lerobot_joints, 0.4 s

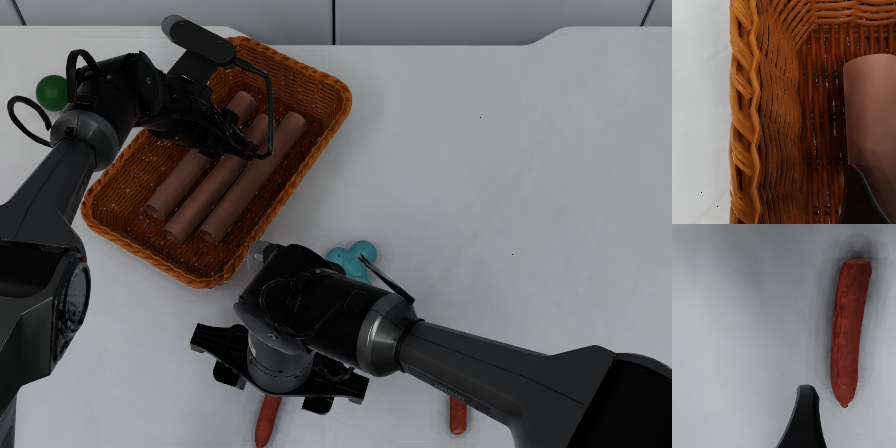R joints 55 130 -101 0 62 72, 257 92 81, 1 9 -100, -30 -95 -9, 57. L joints -9 144 -116 -22 38 39, 569 168 46, 40 -28 -87, -54 -84 3, 33. Camera -7 38 931, 46 0 -89, -1 -100 0
{"right_j1.pos": 55.4, "right_j2.pos": 130.2, "right_j3.pos": -101.4, "right_j4.pos": 0.3, "right_j5.pos": 62.0, "right_j6.pos": 72.2, "right_grip.pos": 57, "left_j1.pos": -9.2, "left_j2.pos": 143.8, "left_j3.pos": -115.6, "left_j4.pos": -22.3, "left_j5.pos": 38.5, "left_j6.pos": 39.3, "left_grip.pos": 33}

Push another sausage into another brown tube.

{"right_j1.pos": 55.1, "right_j2.pos": 130.0, "right_j3.pos": -101.5, "right_j4.pos": 0.1, "right_j5.pos": 62.1, "right_j6.pos": 72.2, "right_grip.pos": 58, "left_j1.pos": -16.2, "left_j2.pos": 130.7, "left_j3.pos": -100.2, "left_j4.pos": -8.1, "left_j5.pos": 32.7, "left_j6.pos": 24.1, "left_grip.pos": 32}
